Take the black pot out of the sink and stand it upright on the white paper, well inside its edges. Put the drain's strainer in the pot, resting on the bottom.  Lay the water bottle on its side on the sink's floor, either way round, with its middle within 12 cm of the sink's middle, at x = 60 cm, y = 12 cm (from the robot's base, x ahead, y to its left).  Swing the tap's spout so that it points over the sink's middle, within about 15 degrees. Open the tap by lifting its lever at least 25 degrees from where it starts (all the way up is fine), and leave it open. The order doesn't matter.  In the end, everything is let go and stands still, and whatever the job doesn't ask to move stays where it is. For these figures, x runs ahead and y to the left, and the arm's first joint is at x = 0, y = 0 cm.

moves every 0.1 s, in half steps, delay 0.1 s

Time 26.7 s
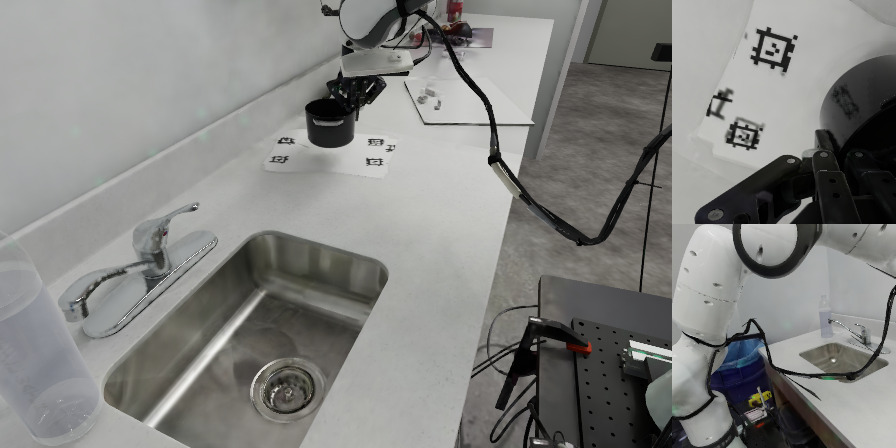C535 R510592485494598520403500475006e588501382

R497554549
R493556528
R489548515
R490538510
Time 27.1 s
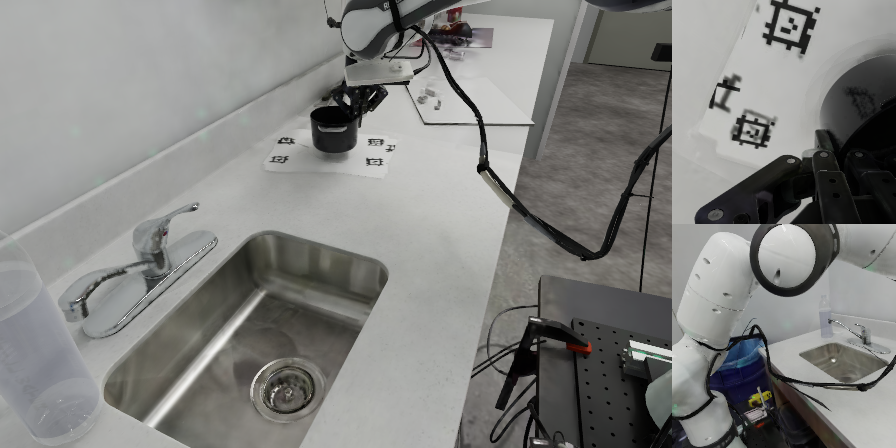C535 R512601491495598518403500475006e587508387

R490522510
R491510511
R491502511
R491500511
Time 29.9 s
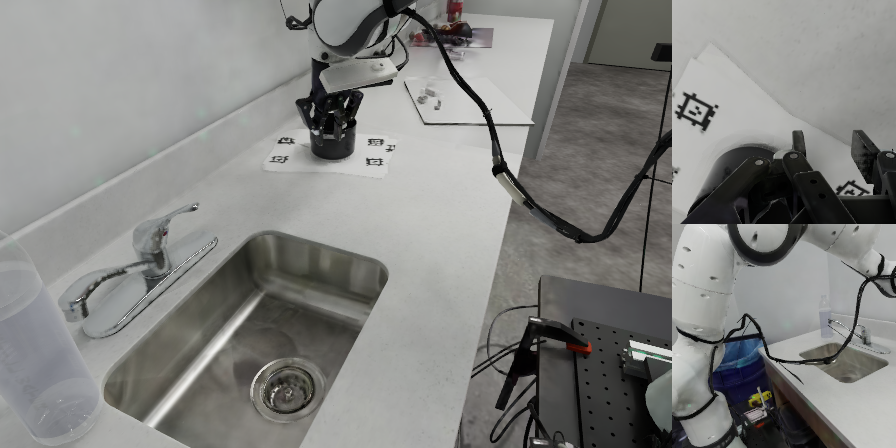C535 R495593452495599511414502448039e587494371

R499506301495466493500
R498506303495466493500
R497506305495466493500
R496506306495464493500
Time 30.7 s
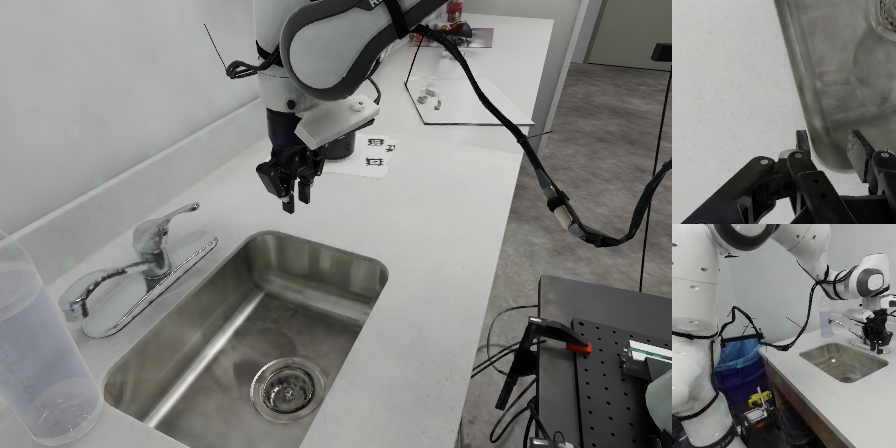C535 R483597396499600502438501422034e587485355

R498512319496466491495
R499516322496466491495
R502544344496470491500
R504570369498474492500
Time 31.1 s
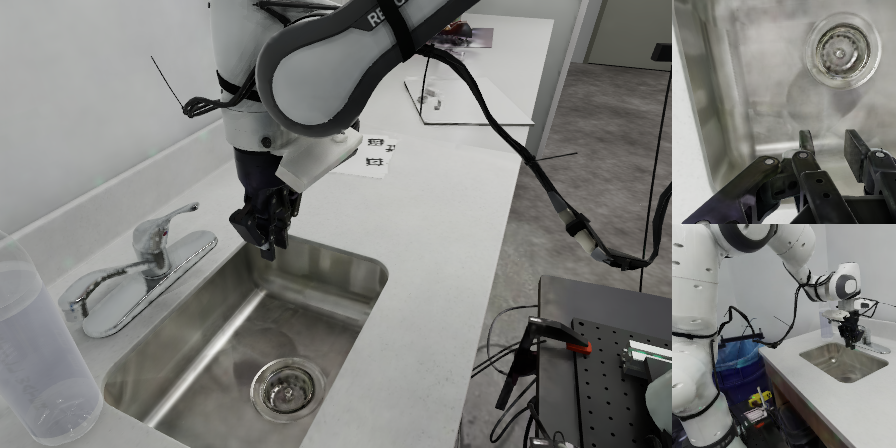C535 R478599369501600499452499412029e584485350

R509616413500482493500
R509654448501488494500
R510674478502494497500
R510680494
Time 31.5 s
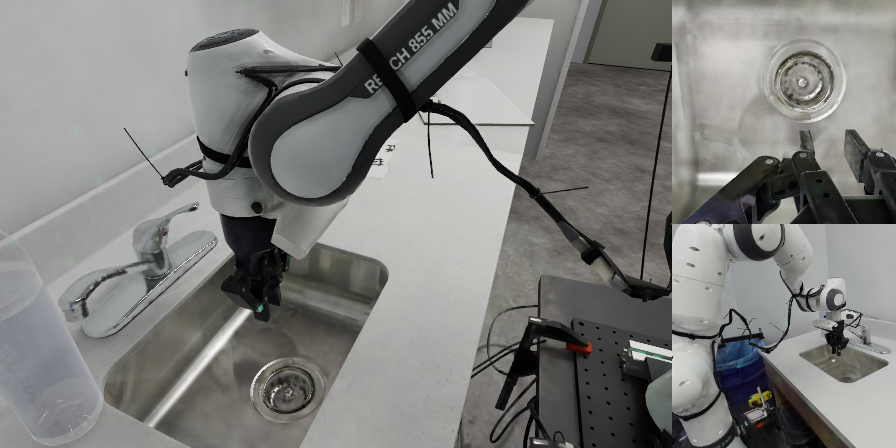C535 R477614354505600496462498408029e578489350

R509656501
R508630498
R505592496506502501500
R500564496506502501500
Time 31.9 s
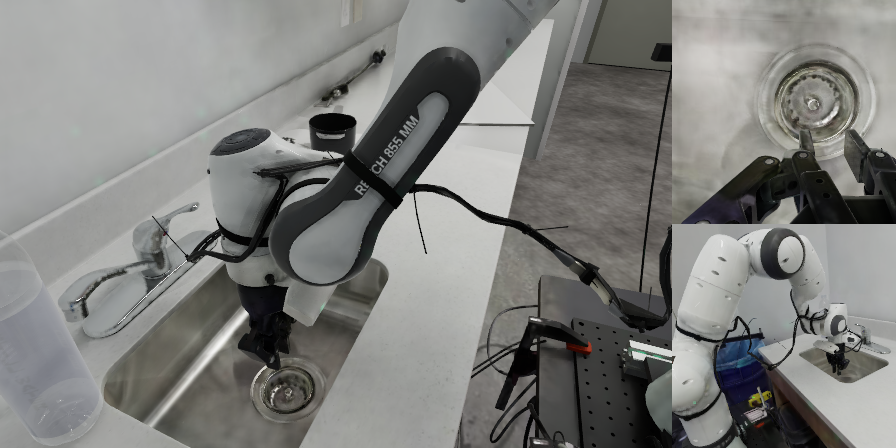C535 R479639354506600495463497407029e568499355

R498534496506502501500
R498512496506502501500
R499500497506502501500
R499494497506502501500
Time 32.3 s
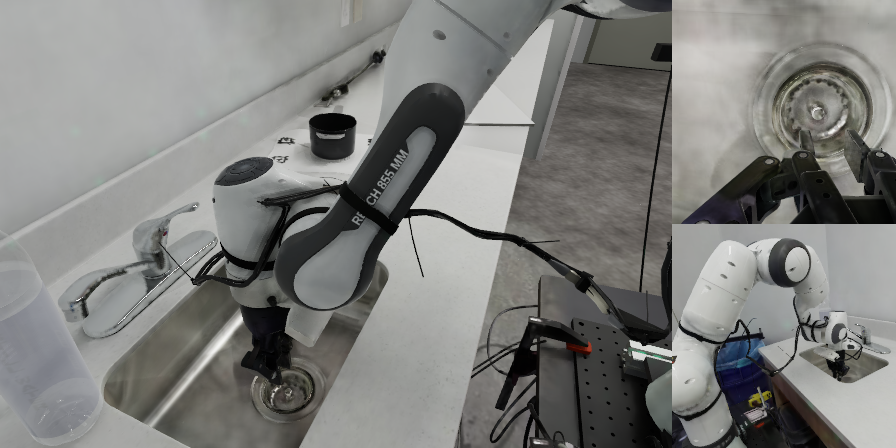C535 R478645354506600495463498407029e564504356

R502494497506502501500
R505496496506502501500
R505496496
R506496497
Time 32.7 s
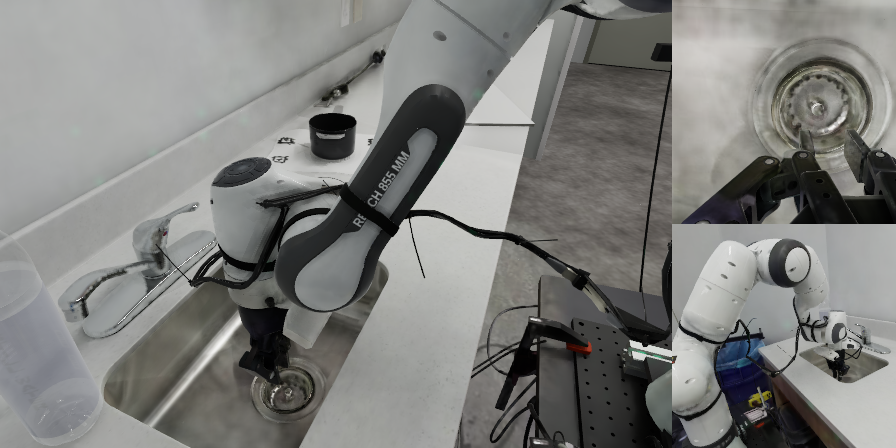C535 R478645354505600497463499407029e564504356

R508496498
R510496499
R509496501
R509494501
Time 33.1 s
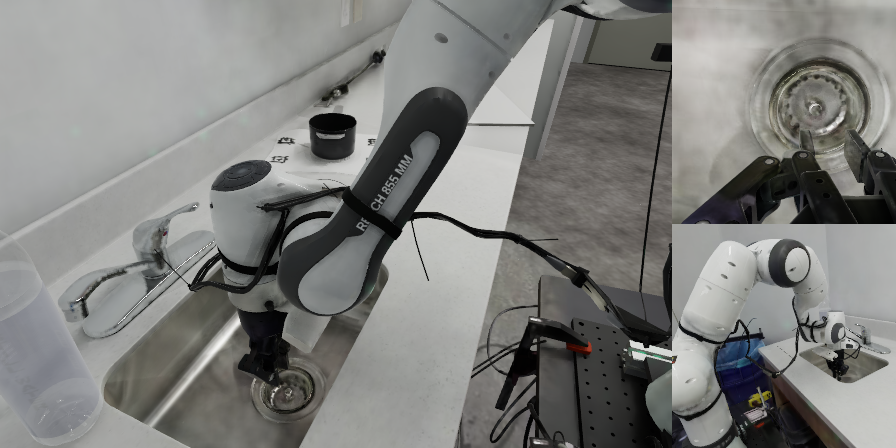C535 R478645354505600498462500408029e564504355

R506494501
R503494502
R502496504
hold
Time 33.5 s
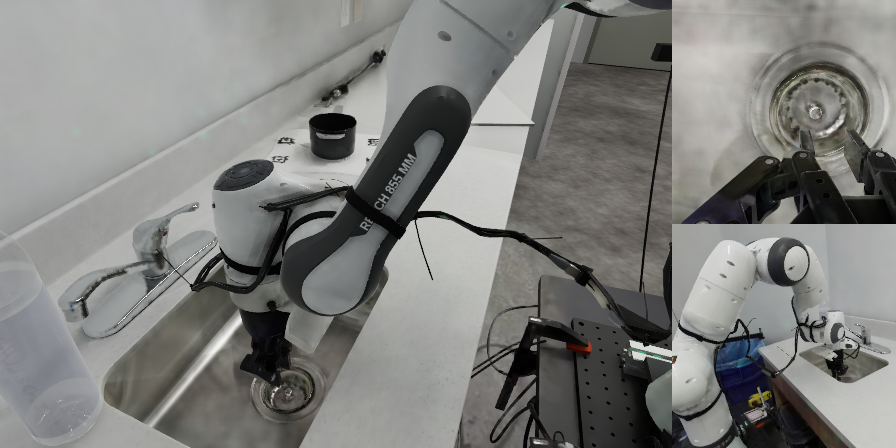C535 R478645354505600498462500407029e565503355

hold
hold
hold
hold
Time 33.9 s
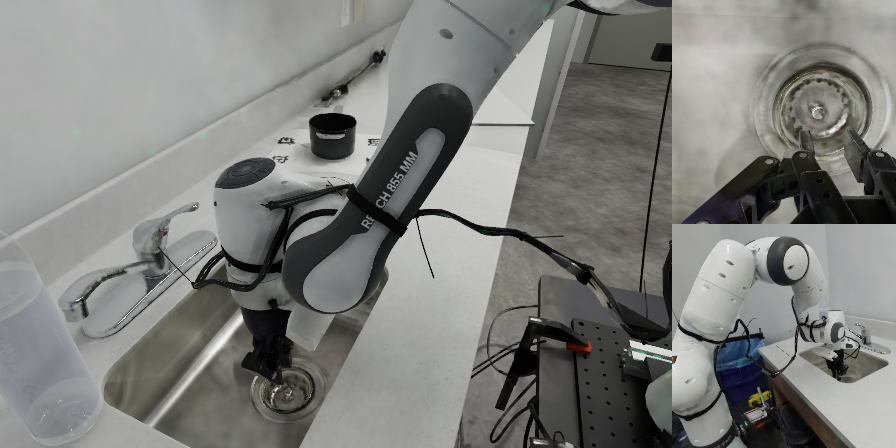C535 R479645354505600498462500408029e565503355

hold
R502516497
R505532496
R507548495
R505558496
R500552496
R496548495
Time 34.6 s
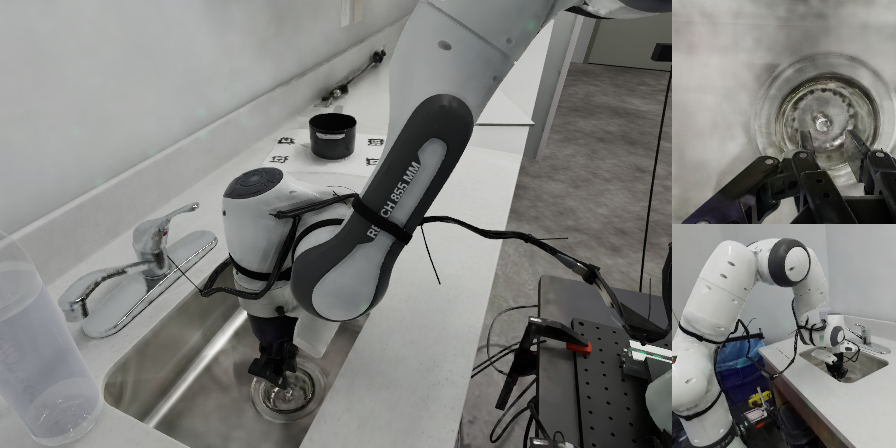C535 R481649354505600498462500407029e564504356

R493544496
R490532497
R489532496
R488530497
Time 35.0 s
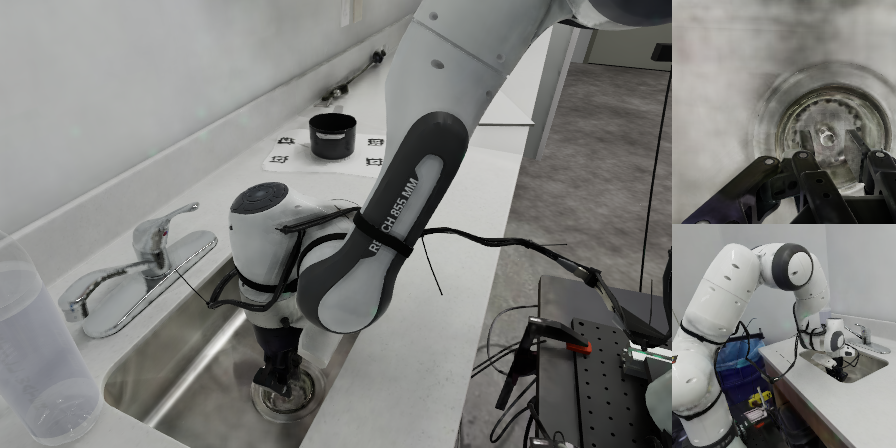C535 R482653354505600497462499407029e562507356

R488532497
R488534497
R487536499
R485534498
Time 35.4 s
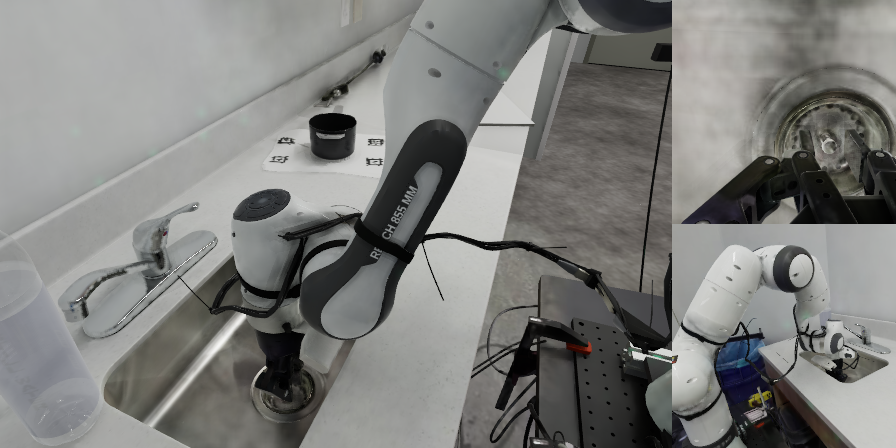C535 R482655353505600497462499407029e562508356

R484530500
R482524499
R482518499
R482516499
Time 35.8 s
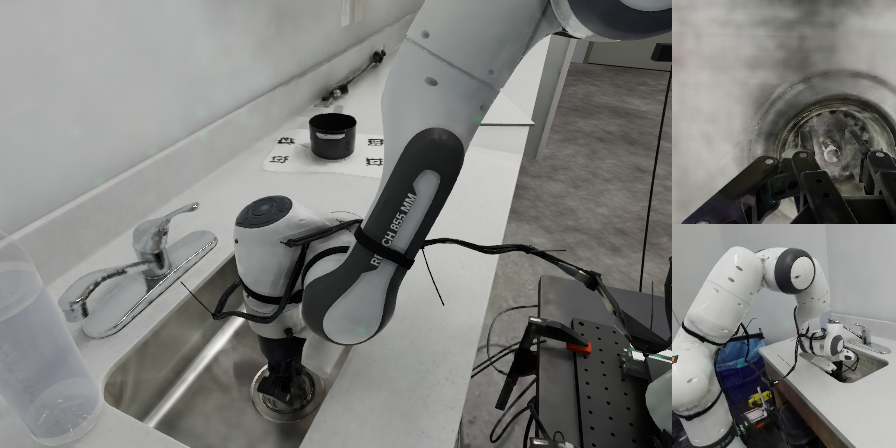C535 R483657353505600497462499407029e561509356

R482516499
R484514500
R490512501
R495508501
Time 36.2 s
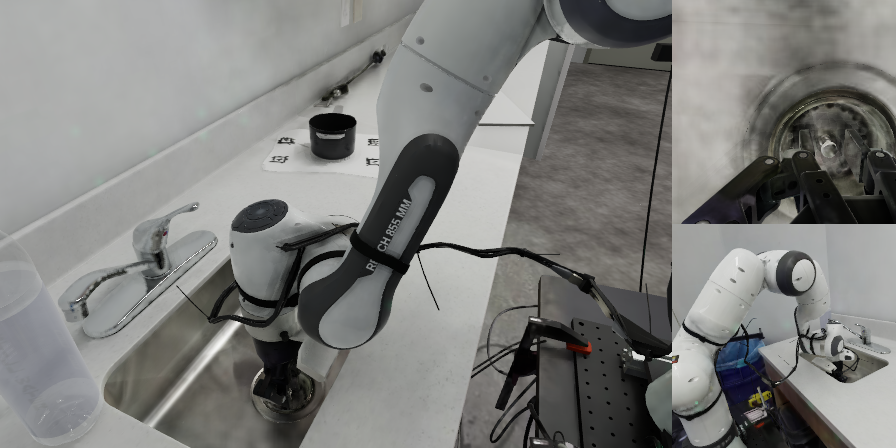C535 R481659353505600498462500407029e560510356

hold
hold
R504500500
R504500500
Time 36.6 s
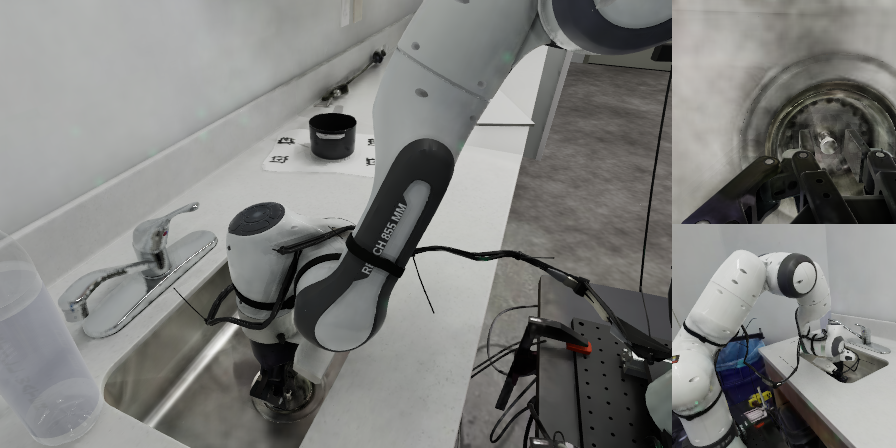C535 R480659353504600498462500407029e559511356

R504500500
R504500500
R504500500
R504500500
R504500500
R504500500
R504500500501500498470
R505500499501500498470
R505500499501500498474
R506500501501500498483
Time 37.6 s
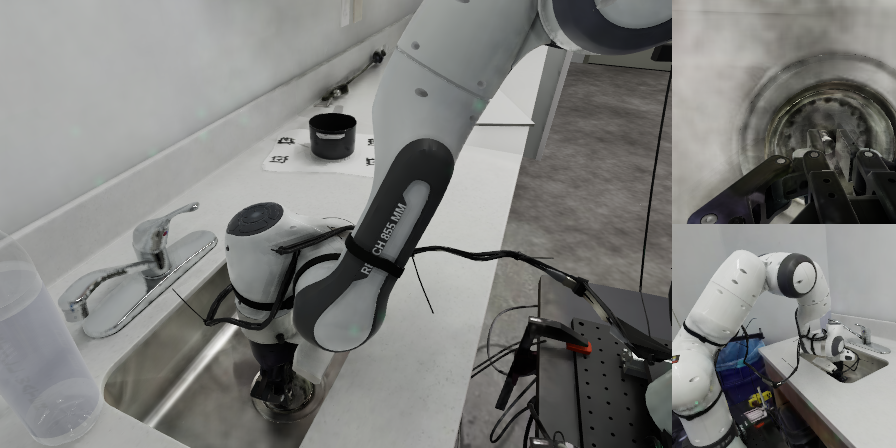C535 R480659353505600498462500407011e559511356

R504500500500500500489
R504500500500500500489
R504500500500500500489
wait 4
R504484500
R504468500
R504448500
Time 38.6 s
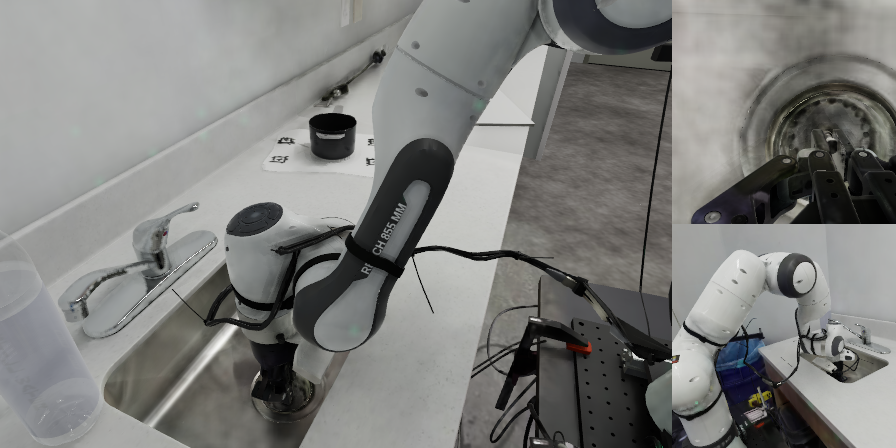C535 R480659353505600498462500407011e559511356

R500430500
R498396499
R498368496
R500332493
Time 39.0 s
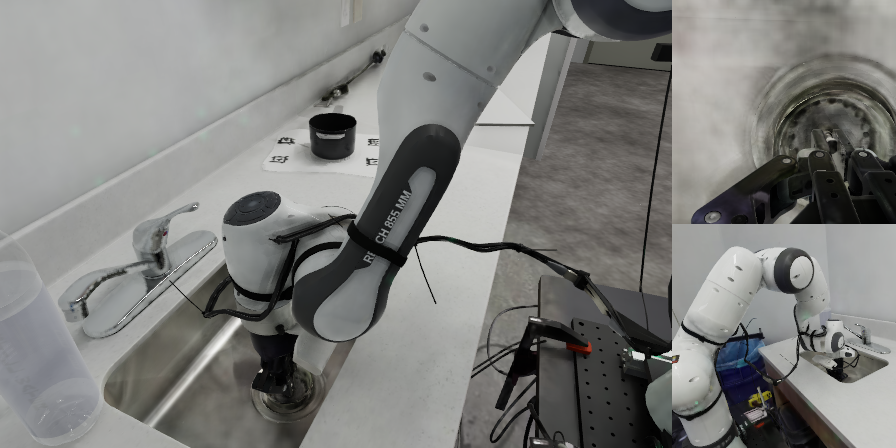C535 R481653354506600500462502407011e562507355

R501308491
R503292490
R506286490495496501490
R511292502495496504490
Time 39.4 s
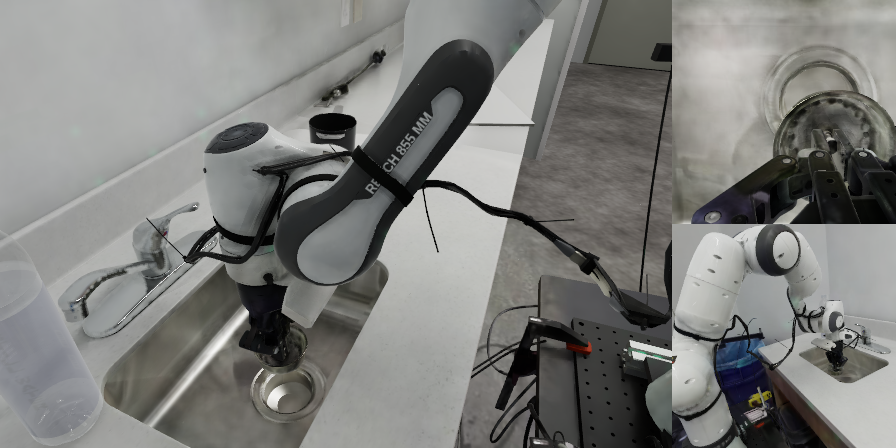C535 R479630355506600500460503409011e571495352

R514304515495496504490
R518338554496498507490
R519368587496498507490
R519410624495500509490
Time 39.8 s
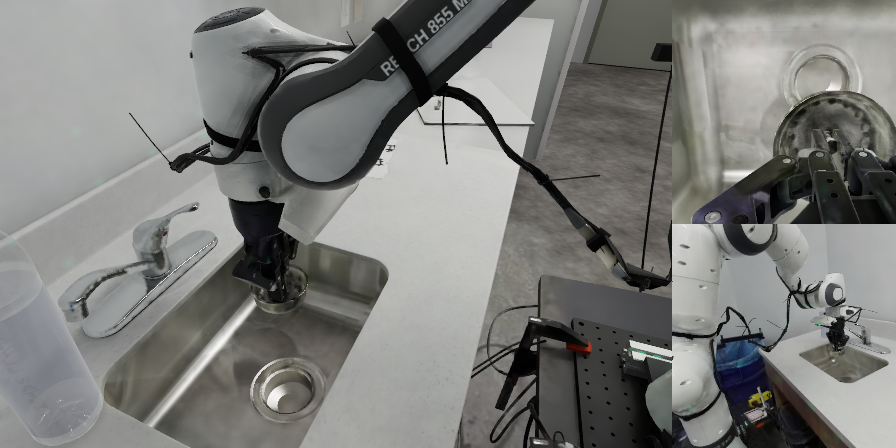C535 R481604360506600501458504409011e583485347

R519440647497502510490
R516460661497504510490
R510466663496504511490
R501466662497504514490
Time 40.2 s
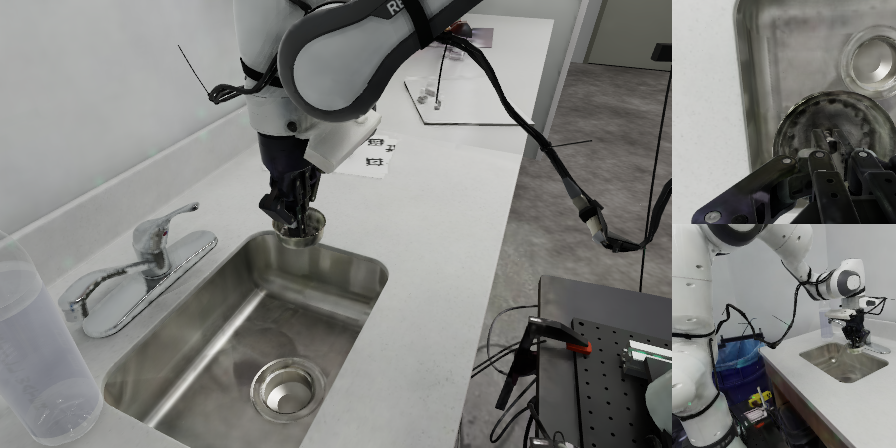C535 R488596388504600503453505412011e589482350

R494466663497502514490
R489468664498502515490
R482472667498502515490
R481474669497502517490
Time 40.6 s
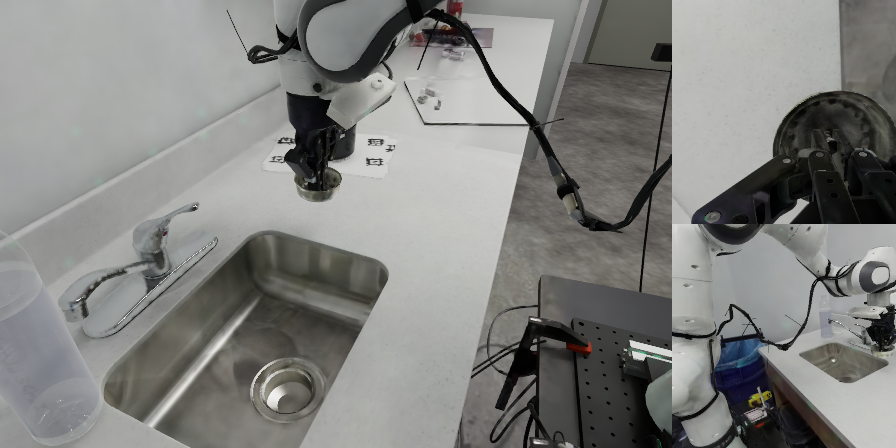C535 R493592414501600506448505415011e590484356

R479476673497502517490
R480478675497502517490
R481478678498502515490
R481480678497500514490
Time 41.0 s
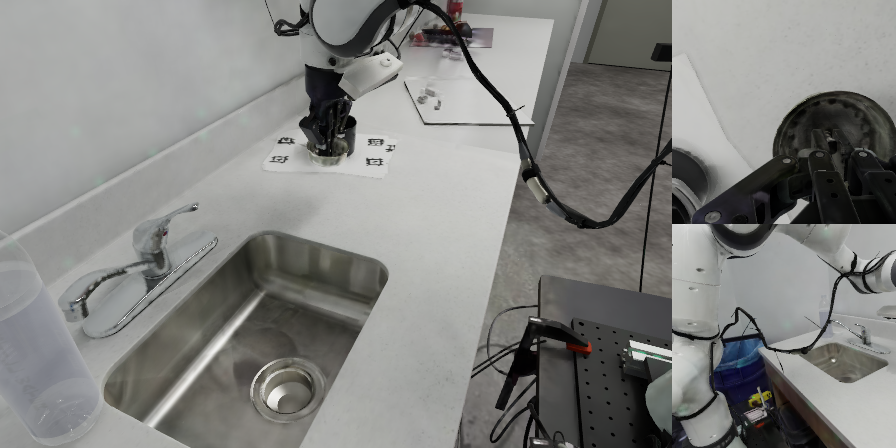C535 R496590440497600508443505418011e589489365

R480480680497500514490
R479484682497500514490
R478486683497498514490
R475490668497498512490
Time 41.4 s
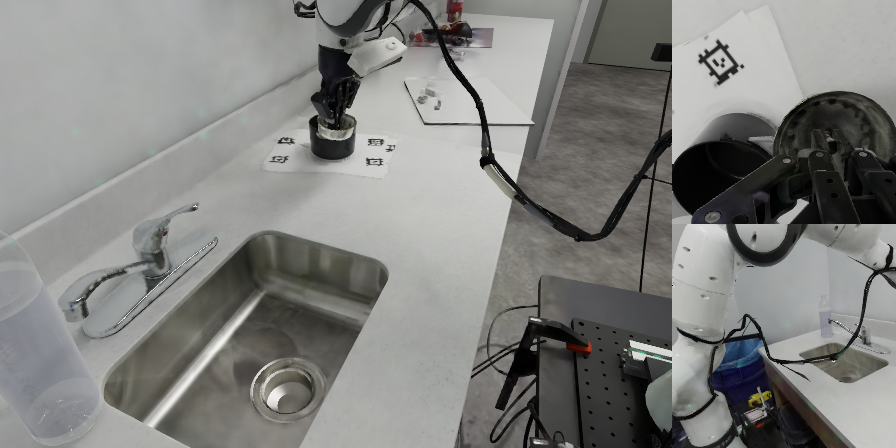C535 R500589463495599509440505420011e587497375

R473492655497496512490
R469492623497494512490
R465492597497494512490
R462490561497492512490
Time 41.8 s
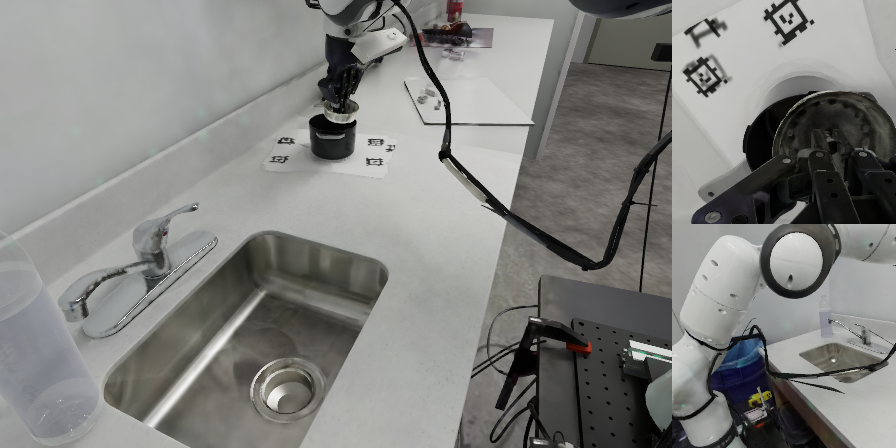C535 R502589484495599510438505422011e583510386

R463488536497492512490
R468486519497492512490
R472482509496492511490
R472482505497490510490
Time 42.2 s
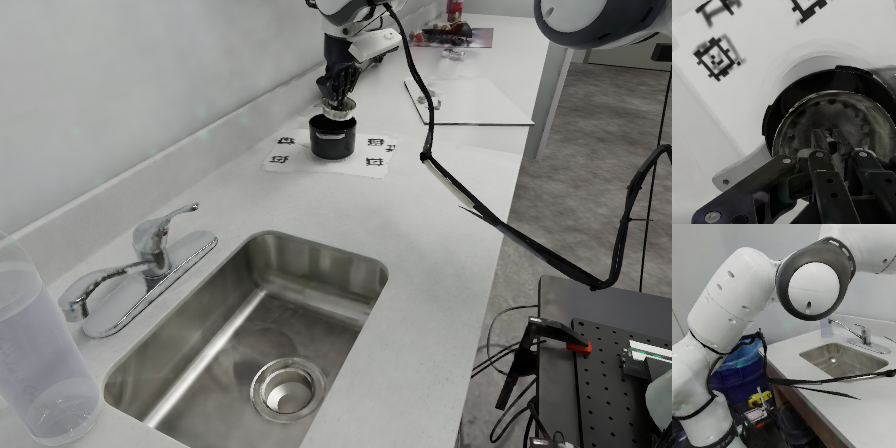C535 R501590490494599510437504422011e581518390

R475482504497490510490
R478484506499492509490
R485488505500496507490
R493492505
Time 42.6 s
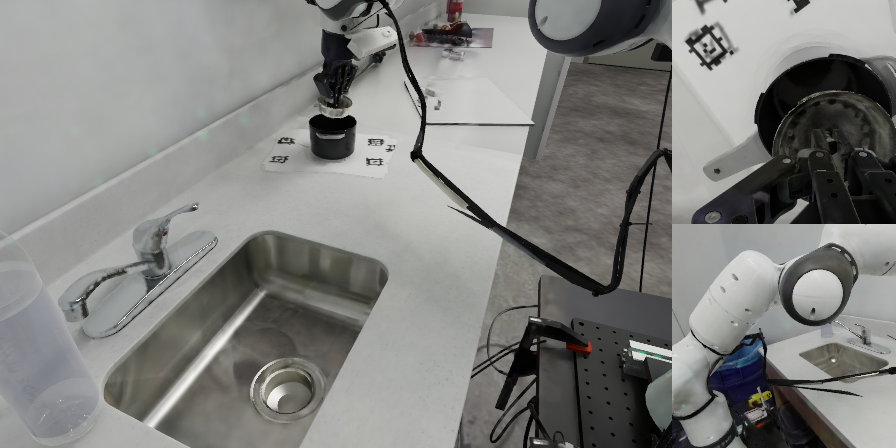C535 R498588490491599508440501420011e580520390

R496494502
hold
hold
hold
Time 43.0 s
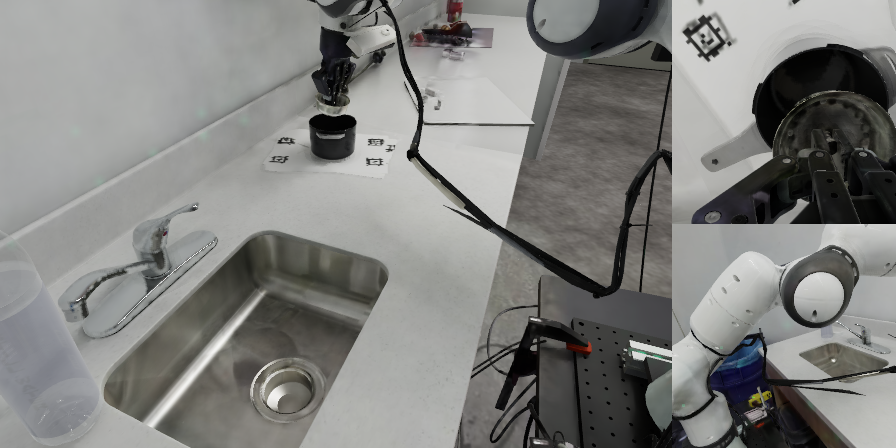C535 R497587490489599509440501420011e580521391

R504502500
hold
hold
hold
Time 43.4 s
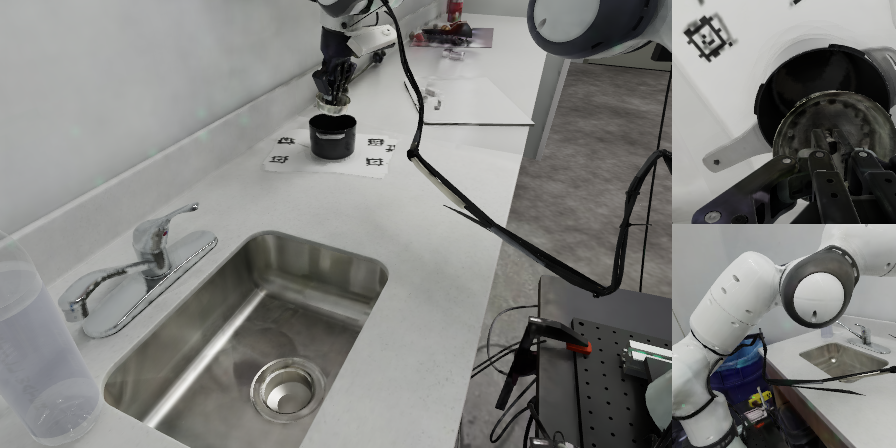C535 R497587490489599508440500420011e580521391

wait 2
R497516498
R493532500
R493546500
R491556504
R494560503
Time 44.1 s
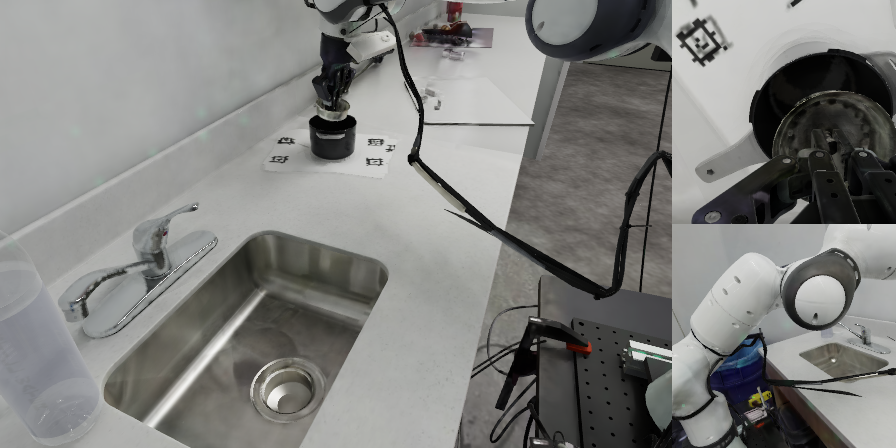C535 R497592490489599507440500420011e580522391

R495558504
R498554503
R498552503
R500544504
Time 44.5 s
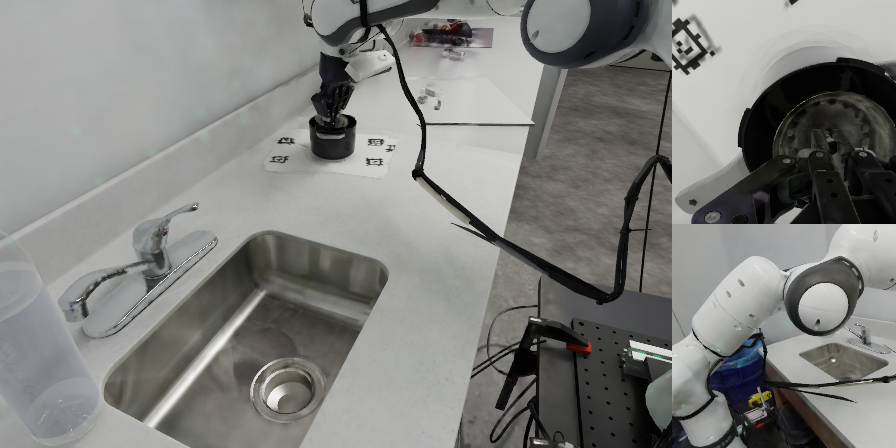C535 R496601490489599507440499420011e579524392

R501538505
R501532505
R503528506
R503518506
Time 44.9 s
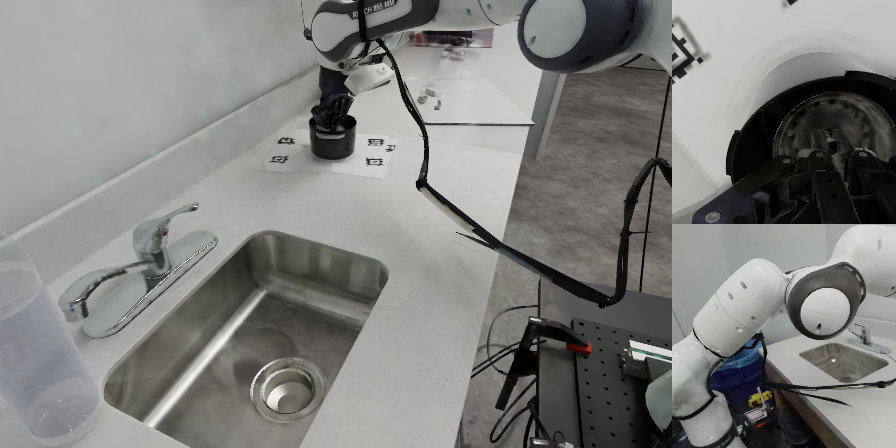C535 R496607489489599507440499420011e579526392

R502512508
R502504508503500499514
R502498508503500499511
R502498508503500499511
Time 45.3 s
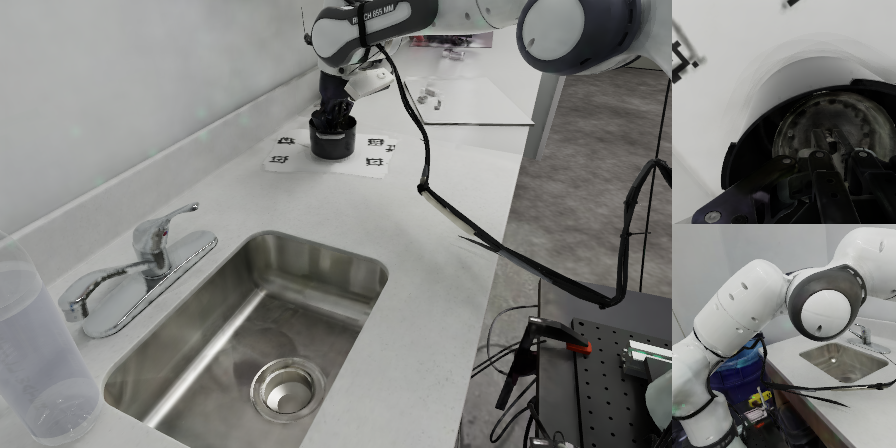C535 R496609489489599507440499420015e579526393

R502498508
R500498507
R500498507
R500498507
R500498507
R500498507
R501498505
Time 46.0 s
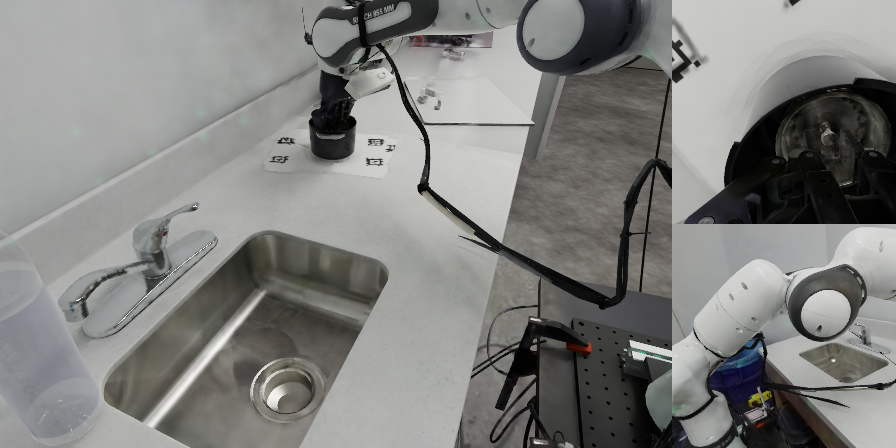C535 R496609490489599507440499420022e579526393

hold
hold
hold
hold
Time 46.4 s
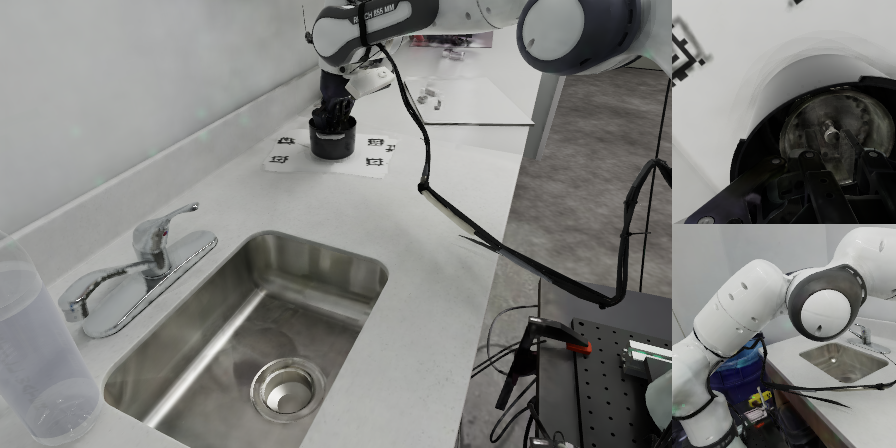C535 R496608490489599508440500420022e579526393

hold
R498482499
R500462500
R500426500
R505396496
R504390472500500500500
R502396453499500502500
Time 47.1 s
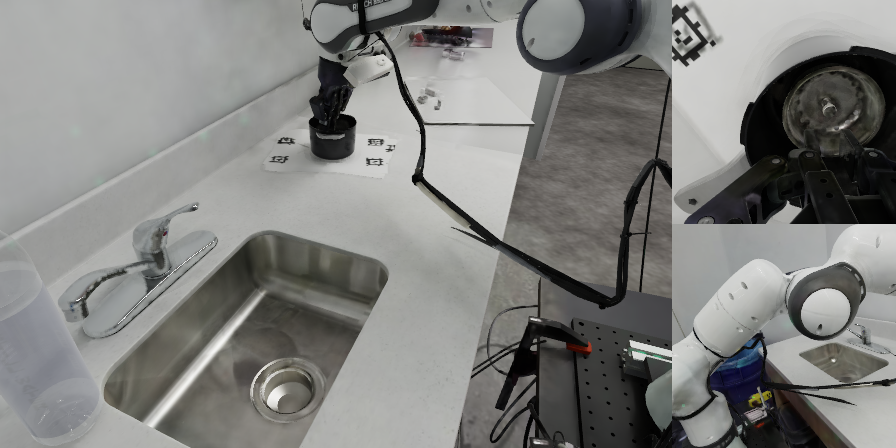C535 R495600492488599510440501420022e579525392

R498428411501500505505
R504462408498500503505
R503484377499502509500
R503496342501502514500
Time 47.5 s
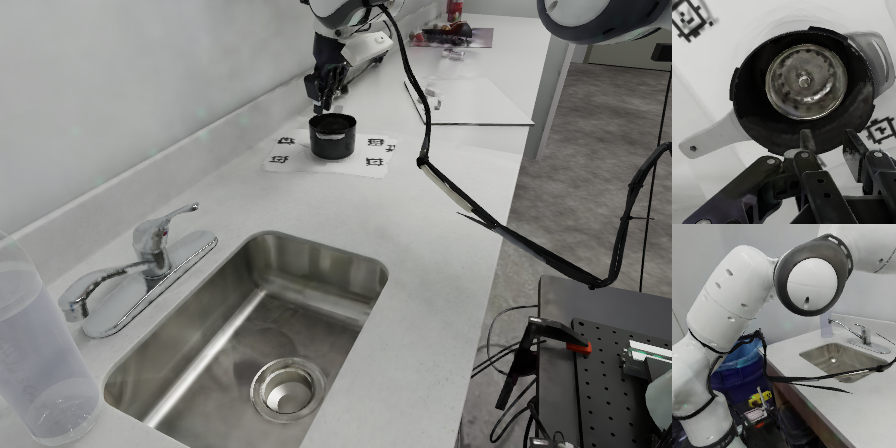C535 R491589487484598514443502418027e581514387

R501500309504502521500
R505498282506502522509
R519510257503502518509
R534532243501502514511
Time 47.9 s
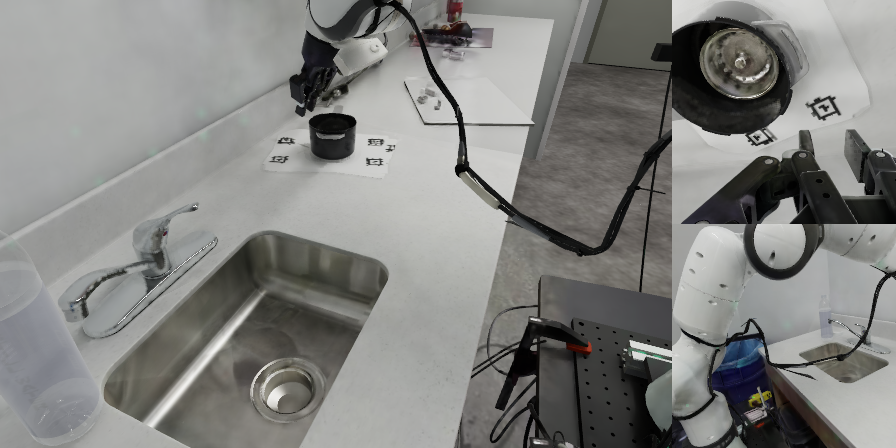C535 R481582467469592522445502417036e586497375

R543546244501504514500
R539536259503504518508
R532514276507504520505
R523498287510504522508
